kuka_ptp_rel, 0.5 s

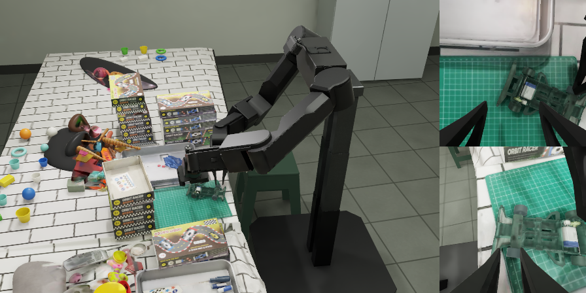R joints -31 4 50 -76 -30 36 49, 386 144 34, 9 73 -68, 99 -13 -2, 23. L joints 74 -38 -100 67 60 -46 -29, 493 179 69, 5 -44 -90, -99 -13 1, 62. Camera 545 1630 1222, -9 -82 -56, -99 11 0

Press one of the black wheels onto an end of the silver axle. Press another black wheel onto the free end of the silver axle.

R: PTP_REL {A1 1.04, A2 -0.03, A3 0.04, A4 -1.77, A5 0.25, A6 -1.20, A7 1.18}
R: GRIP(22.2)
L: PTP_REL {A1 -1.22, A2 16.12, A3 2.80, A4 -5.84, A5 9.44, A6 15.53, A7 -13.09}
L: GRIP(88.1)
